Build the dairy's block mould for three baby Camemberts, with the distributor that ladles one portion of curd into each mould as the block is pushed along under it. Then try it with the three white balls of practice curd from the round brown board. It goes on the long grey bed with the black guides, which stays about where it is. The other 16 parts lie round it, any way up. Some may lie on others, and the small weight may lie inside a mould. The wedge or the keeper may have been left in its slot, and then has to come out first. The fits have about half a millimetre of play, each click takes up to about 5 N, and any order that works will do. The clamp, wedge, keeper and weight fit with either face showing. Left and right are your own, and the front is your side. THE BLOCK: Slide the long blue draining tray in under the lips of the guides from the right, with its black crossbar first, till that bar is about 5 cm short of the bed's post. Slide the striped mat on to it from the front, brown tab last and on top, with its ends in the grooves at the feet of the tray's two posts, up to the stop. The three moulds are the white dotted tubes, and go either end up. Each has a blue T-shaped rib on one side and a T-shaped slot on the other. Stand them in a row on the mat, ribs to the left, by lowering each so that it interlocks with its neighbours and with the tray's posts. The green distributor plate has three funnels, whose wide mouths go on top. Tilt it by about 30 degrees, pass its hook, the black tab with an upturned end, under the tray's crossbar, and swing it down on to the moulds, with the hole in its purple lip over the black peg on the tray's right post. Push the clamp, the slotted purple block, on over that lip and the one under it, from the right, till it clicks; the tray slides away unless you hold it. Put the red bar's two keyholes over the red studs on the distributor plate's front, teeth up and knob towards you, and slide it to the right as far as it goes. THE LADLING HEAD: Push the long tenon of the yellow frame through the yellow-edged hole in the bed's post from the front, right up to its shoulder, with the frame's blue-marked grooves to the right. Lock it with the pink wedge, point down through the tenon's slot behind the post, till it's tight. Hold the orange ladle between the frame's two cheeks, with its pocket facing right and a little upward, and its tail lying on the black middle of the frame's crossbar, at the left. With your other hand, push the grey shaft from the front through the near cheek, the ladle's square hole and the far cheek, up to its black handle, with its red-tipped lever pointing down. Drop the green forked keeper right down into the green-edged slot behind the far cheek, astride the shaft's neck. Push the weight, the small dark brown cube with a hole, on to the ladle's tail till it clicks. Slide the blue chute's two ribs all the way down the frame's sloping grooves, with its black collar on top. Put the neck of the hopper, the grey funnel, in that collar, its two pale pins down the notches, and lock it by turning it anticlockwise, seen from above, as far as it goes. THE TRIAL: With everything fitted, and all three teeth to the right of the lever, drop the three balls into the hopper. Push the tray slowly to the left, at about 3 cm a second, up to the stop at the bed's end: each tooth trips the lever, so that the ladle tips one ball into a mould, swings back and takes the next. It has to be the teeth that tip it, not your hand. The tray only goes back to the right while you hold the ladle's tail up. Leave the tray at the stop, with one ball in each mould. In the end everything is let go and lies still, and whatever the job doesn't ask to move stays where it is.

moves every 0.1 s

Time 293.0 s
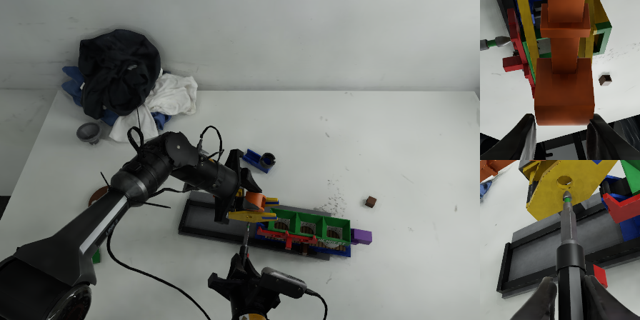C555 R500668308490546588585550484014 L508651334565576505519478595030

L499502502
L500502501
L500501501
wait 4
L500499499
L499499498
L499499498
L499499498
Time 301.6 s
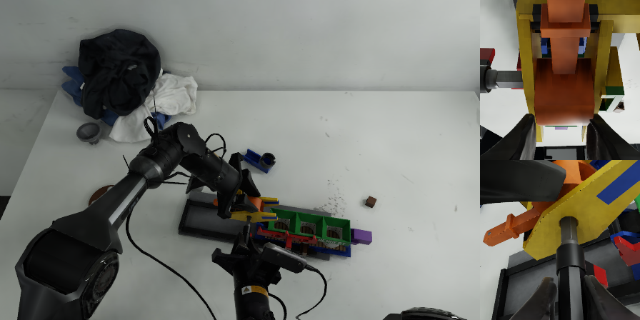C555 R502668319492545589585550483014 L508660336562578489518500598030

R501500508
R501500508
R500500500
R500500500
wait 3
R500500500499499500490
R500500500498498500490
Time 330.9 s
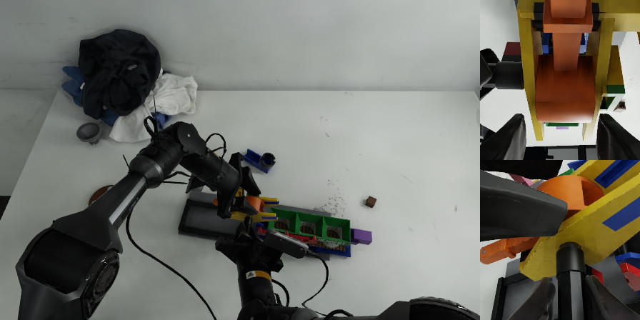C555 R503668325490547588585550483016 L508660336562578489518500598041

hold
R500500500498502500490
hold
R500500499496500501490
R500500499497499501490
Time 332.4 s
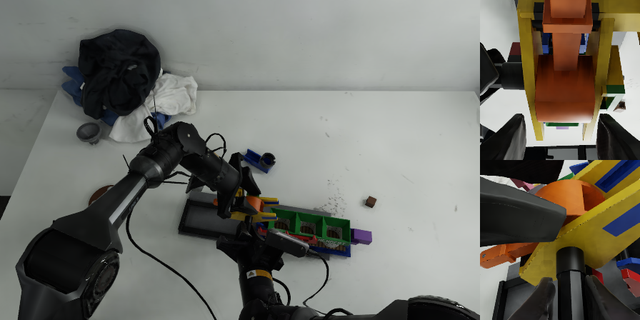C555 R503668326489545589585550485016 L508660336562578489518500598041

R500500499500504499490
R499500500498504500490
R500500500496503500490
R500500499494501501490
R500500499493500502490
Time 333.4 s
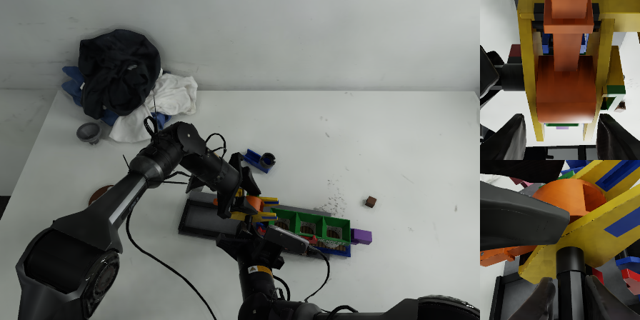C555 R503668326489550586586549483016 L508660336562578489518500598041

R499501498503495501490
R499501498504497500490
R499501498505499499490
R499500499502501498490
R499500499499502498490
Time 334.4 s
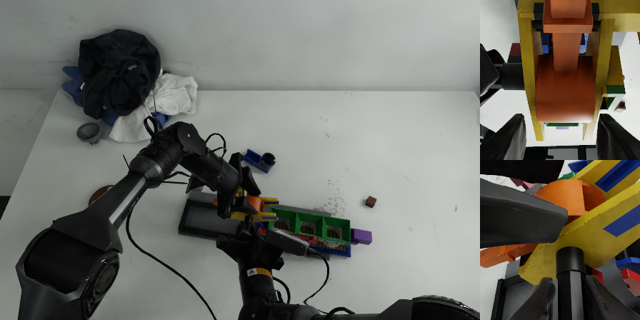C555 R503668326489548587585550484016 L508660336562578489518500598041

hold
R500500500
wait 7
R500500501
R501499503
R501499504
R501500504
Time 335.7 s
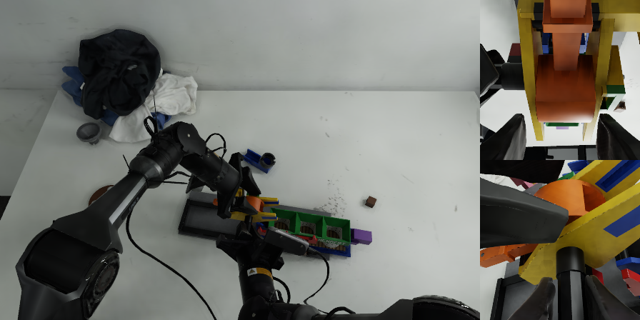C555 R503668326489548587585549484016 L508660336562578489518500598041

R500500500
hold
R500500500
hold
R500500499
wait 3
R501500499500500500514
R501500499500500500510
R500500499500500500507
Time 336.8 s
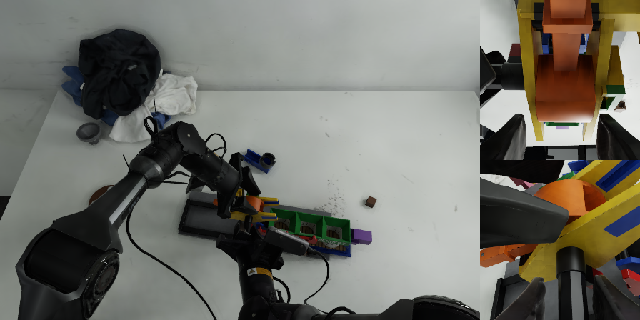C555 R503668326489548587585549484026 L508660336562578489518500598041

hold
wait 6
R502496492 L493496499501501501500
R503491485 L486491499502502501500
R505482481501499501500 L472492499507504504500
R508476480502499502500 L460493499512506506500
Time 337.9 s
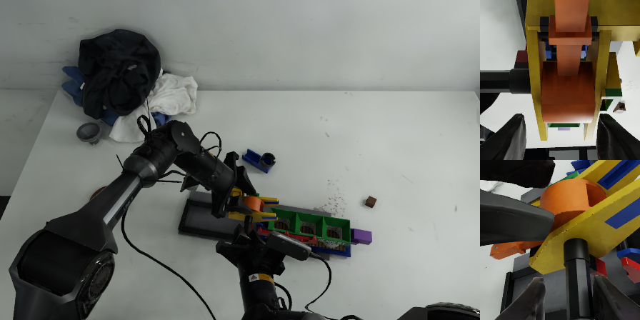C555 R503664321487548587584552484026 L503659336560579489519498598041

R514463503504496506500 L443497498518511510500
R518452526506493510500 L431501497522514513500
R526443538508490511500 L424504497525517515500
R530440539510487509500 L422506497525519517500
R538441529512487505500 L423508496523521518500
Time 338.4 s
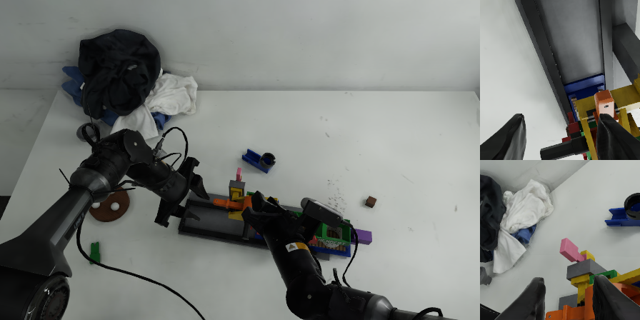C555 R513642332472536589576564498026 L476661333546589500541478589041

R544444520512487501500 L423510495521522520500
R553451508512489495500 L424512493519523521500
R559457500512491490500 L424514491516524521500
R566470489510494484500 L425517488513526521500
R570481481508497480500 L426519486510528522500
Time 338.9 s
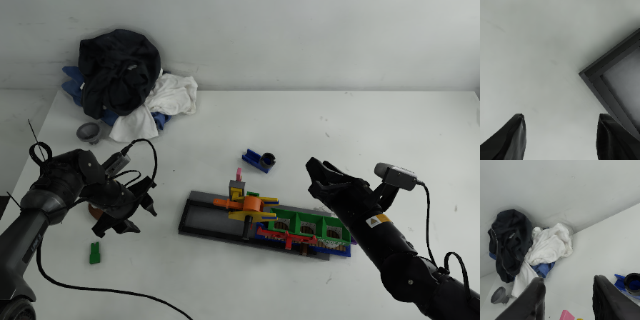C555 R537621334464522591580557518026 L446667328524597507572477565041

R571495473504501475500 L428522483505529521500
R571506469501505472500 L430523481502530521500
R570516466497509471500 L438522481499527517500
R570522464494512471500 L446521482498525515500
R566525463491515473500 L459518487497519511500
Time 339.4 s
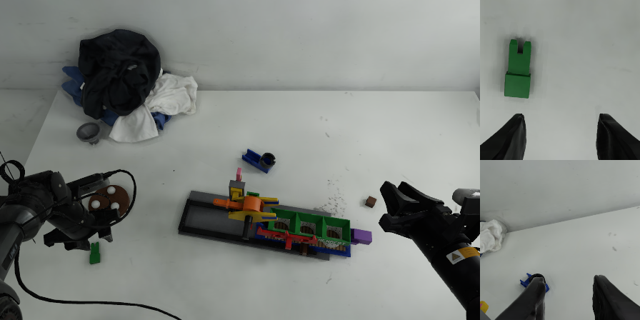C555 R567622321482531594596524510026 L422676320505600502594494534041

R564527462490518476500 L469518490497515508500
R551524468491516481500 L480516495498510505500
R541520473492514486500 L488516497499506503500
R528514481494510491500 L493510500500504502500
R521511486495508494500 L495506500
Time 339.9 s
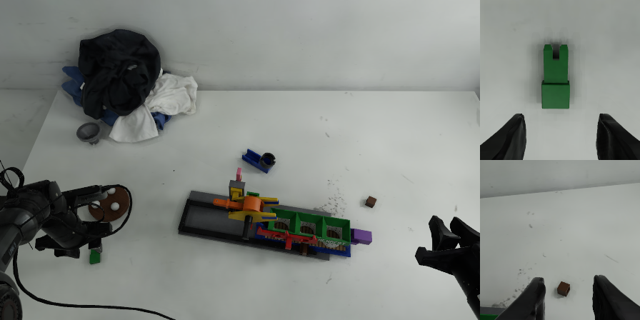C555 R585628310508539592600502490026 L417682317501600499597499524041

R512508492496505497500 L496502501
R506506496497502498500 L496502501
R503504499 L496501501
R502503500 L496501501
R502503500 L497501500
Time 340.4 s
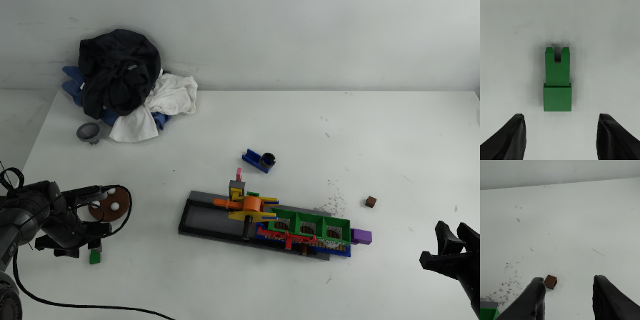C555 R587629308511541590599498488026 L416682318501600500597499524041

R502503500 L498501500
R501503500
R500502500
R500502500
hold
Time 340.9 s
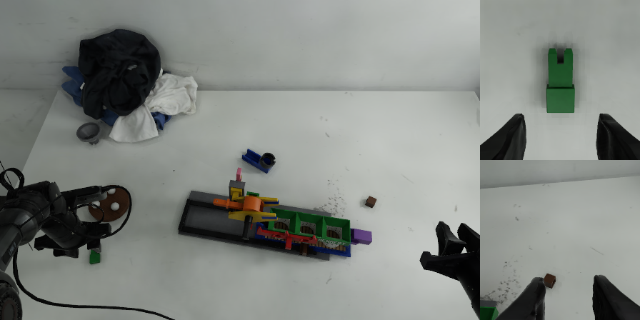C555 R587629308512541590599498488026 L416682318500600500597500523041

hold
hold
L499502500501499500500
L499504500503499500500
L499506500503499500500
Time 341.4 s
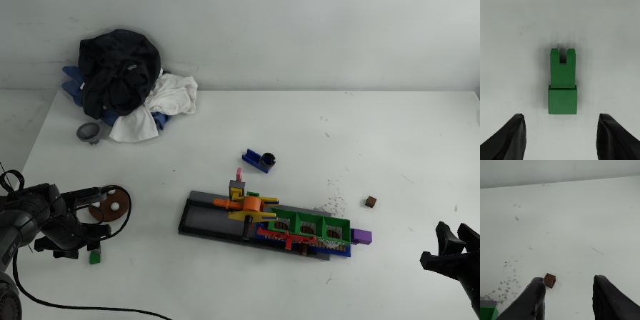C555 R587629308512542590599498488026 L415684317500600501597500524041

L499507500504499501500
L500510501503500500500
L501514502
L501516503
L502519503
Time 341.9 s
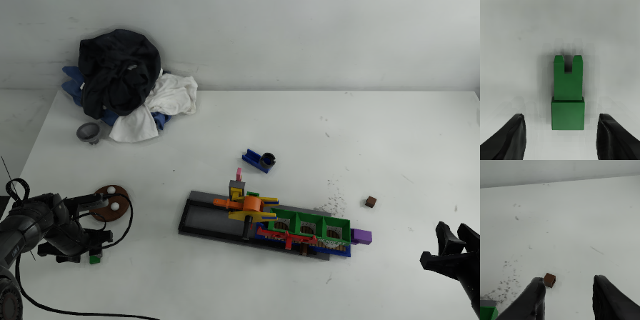C555 R587629308512542590599498488026 L415688317499600503597500523041

L502515502
L502511502
L503506502
L503504502
L503502502
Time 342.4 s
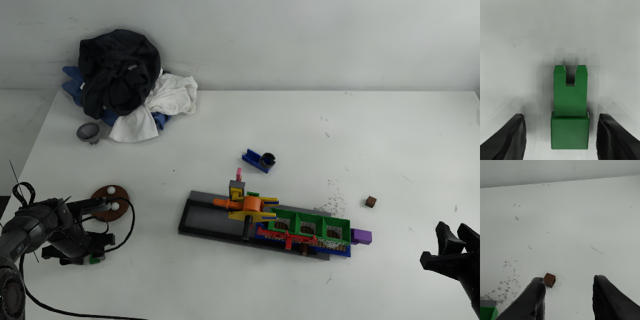C555 R587629308512542590599498488026 L414693317499600503597500523041

L503501501
L503500501500499499469
L503500501500499499469
L503500501500499499482
L502500501500499500490
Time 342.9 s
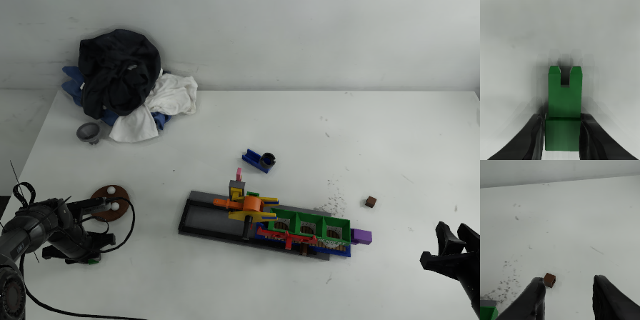C555 R587629308512542590599498488026 L414693317499600503597500523021

L502500501500500500490
L501500501500500500490
L501500501
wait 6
L499491500
L497483499
L501473500500499500490
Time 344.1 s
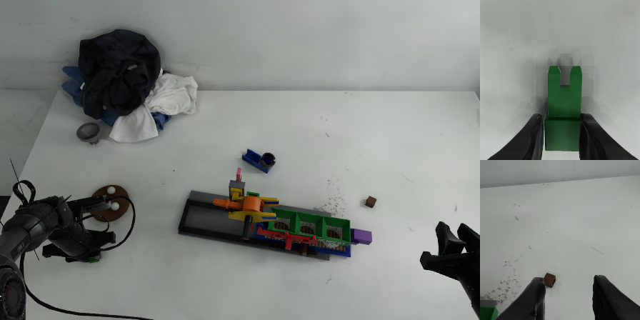C555 R587629308512542590599498488026 L415691318499600503597500523021

L504464502
L522473514499494499490
L540485525498490498490
L555496529497486498490
L561503527496485498490
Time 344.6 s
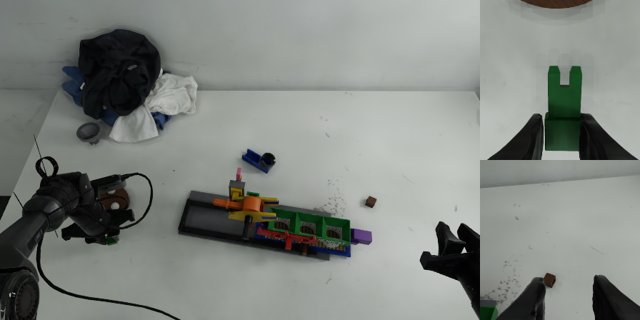C555 R587629308512542590599498488026 L428685327501600502594498533021

L555504520496486499490
L547504514497488500490
L532507509498491500490
L521510506499494500490
L509512503499497500490
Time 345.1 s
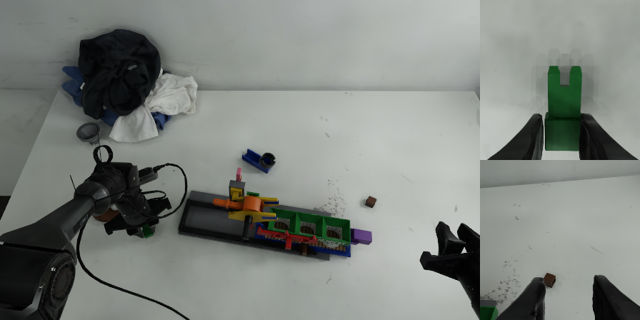C555 R587629308512542590599498488026 L445689332501600497589500545021

L503512502
L500506503
L499502502
hold
hold
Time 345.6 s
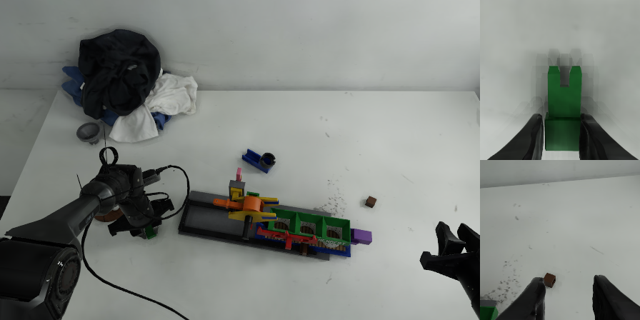C555 R587629308512542590599498488026 L445691332501600497589500546021

hold
L499501499
L499503500
L499504500
L499504500
L499505499
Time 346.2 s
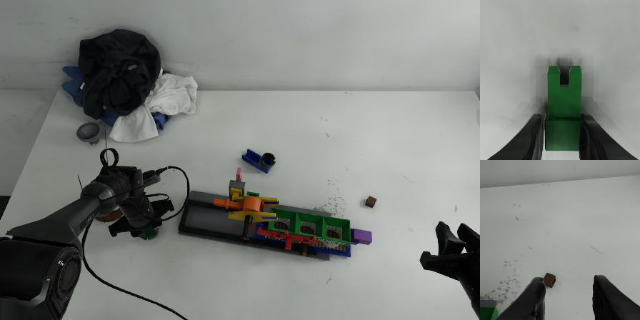C555 R587629308512542590599498488026 L445692332501600498589500546021

L499505499501500501490
L499504499
L499503499
L500500500500500500490
hold
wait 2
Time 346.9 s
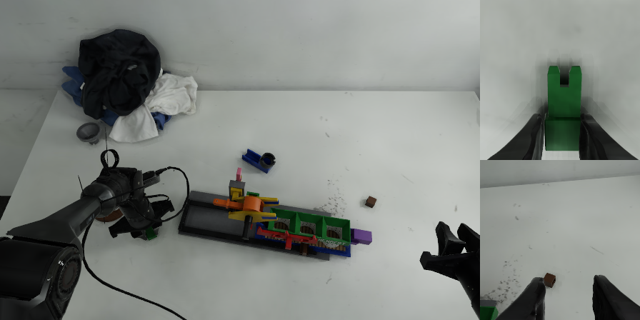C555 R587629308512542590599498488026 L445693332501600498588500547021

L500500500500500500515
L500500500500500500515
L500500500500500500511
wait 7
L499492500
L498483499
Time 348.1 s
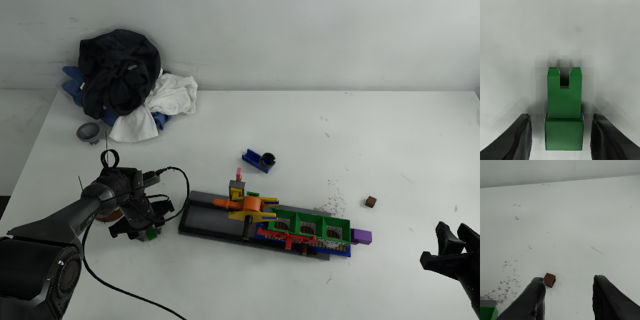C555 R587629308512542590599498488026 L445693332501600498588500547035

L498473498501499503500
L497464497502499505500
L495470496508497511500
L492478494513496517500
L494482495520496518509
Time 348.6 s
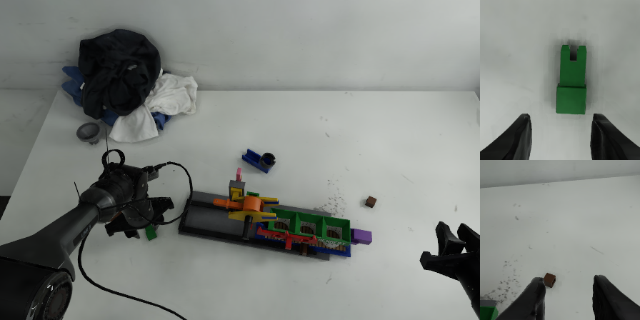C555 R587629308512542590599498488026 L445684330489599506587506550037

L497482499526497517509
L503482502527500512505
L507483502526502508500
L509490498520503504500
L509496495516504502500
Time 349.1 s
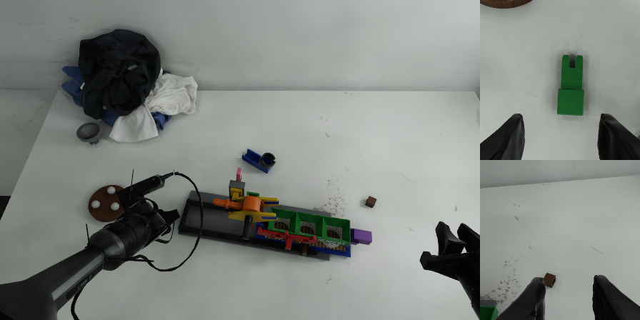C555 R587629308512542590599498488026 L447680328475590535586504550043

L507504493511504501500
L505508493507504501500
L501509498505503501500
L498509502503502500500
L498506503
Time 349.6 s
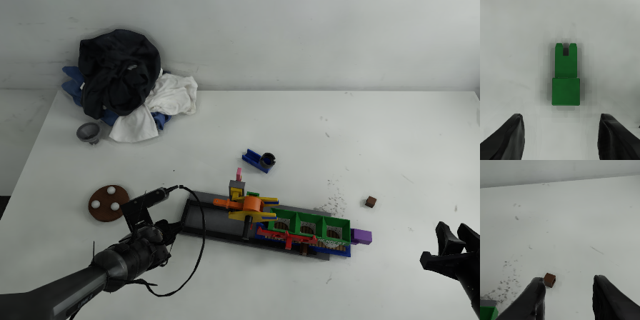C555 R587629308512542590599498488026 L448683326477587543588500547043

L498504502
L497502501
L497501501
L496501500
L497500500
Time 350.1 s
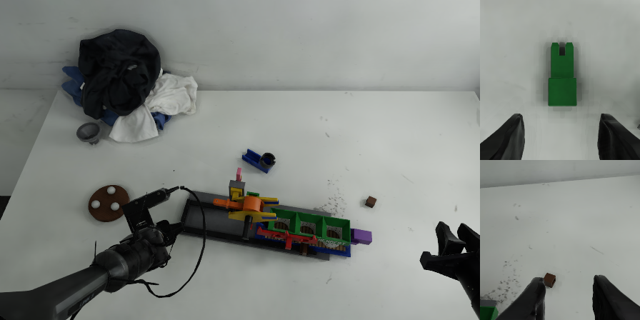C555 R587629308512542590599498488026 L448684327477587544589500546043

L498500500
hold
hold
L498504502501499501500
L498508504
L497512507
